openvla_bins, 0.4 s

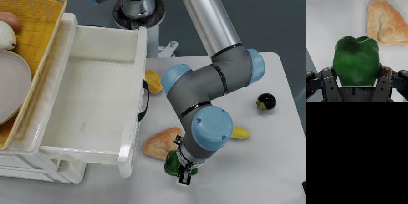R 86 183 780, -8 46 89, 26 -85 46, 65. Camera 868, -2 -47 -88

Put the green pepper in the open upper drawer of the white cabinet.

127 128 127 128 128 128 71
